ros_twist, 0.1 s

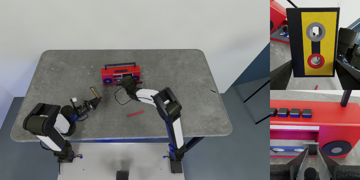R 480 -29 93, 86 10 -51, 12 -99 1, 12. L 291 147 151, 69 -72 -1, -46 -44 77, 64. Camera -199 -42 981, 56 -3 -83, -1 -100 3

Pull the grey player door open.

right_twist: {linear: {x: -0.017, y: -0.006, z: -0.015}, angular: {x: 0.01, y: -0.24, z: 0.04}}
right_gripper: {position: 0.000}
left_twist: {linear: {x: 0.000, y: 0.000, z: 0.000}, angular: {x: 0.00, y: 0.00, z: 0.00}}
left_gripper: {position: 0.023}
